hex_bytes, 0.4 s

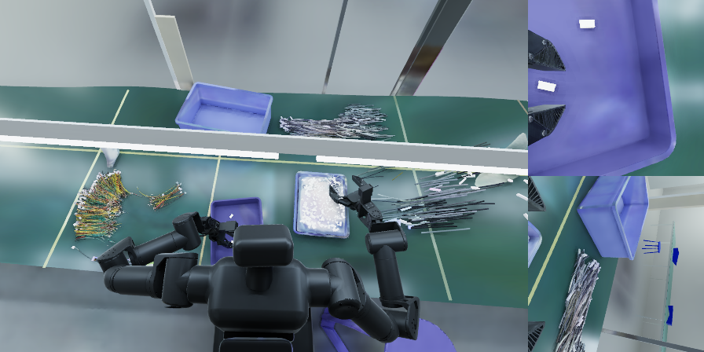R 325 1071 584, -37 30 88, 92 -5 40, 108. L -154 1303 378, 45 89 -4, -8 -1 -100, 40. Camera 1345, -1 87 49, 100 1 0

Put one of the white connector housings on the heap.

8008008008008008000007A67F58716F3826A4EB9E
